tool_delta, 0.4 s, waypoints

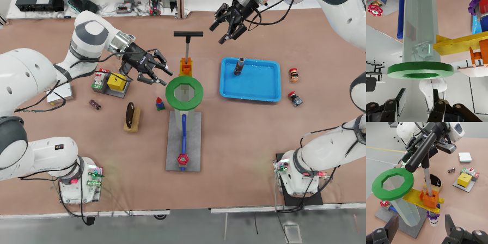R 114 676 619, -66 66 -35, -41 7 91, 70. L -73 726 466, 81 42 -41, 47 -3 88, 41. Camera 1120, -2 93 37, 100 2 0

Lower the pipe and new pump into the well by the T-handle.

R549481464482494512501 L506488493500504496499
